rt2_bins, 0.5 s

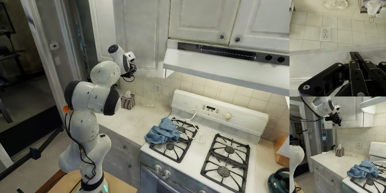R 651 119 492, 70 7 -71, -9 100 1, 0. Camera -342 -504 980, 76 39 -52, 46 -89 0

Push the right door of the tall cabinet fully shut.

0 164 134 128 127 128 107 255
